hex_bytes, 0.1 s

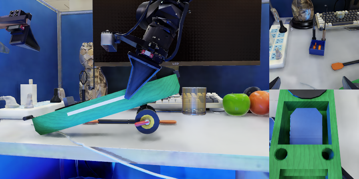R -5 23 413, -44 90 -1, 5 4 100, 76. L -237 -69 426, 25 34 91, 97 -2 -26, 75. Camera 111, 0 4 100, 100 0 0

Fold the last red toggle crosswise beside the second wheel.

7E97FE80C7F383980A9B3800800800800800800241
